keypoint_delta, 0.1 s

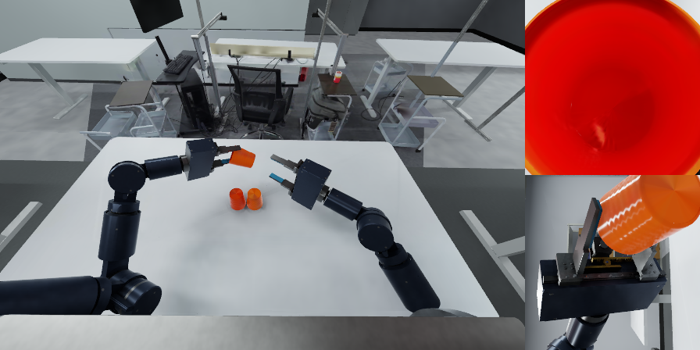R 40 433 371, -82 -1 58, 0 100 1, 83. L -98 449 445, 81 28 51, 38 -92 -10, 68. Base. Head 0 52. Camera 675, 0 79 62, 100 -1 0

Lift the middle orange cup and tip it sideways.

R500500500500505500500496500 L497512470480502512528433498 B500500500 E500499
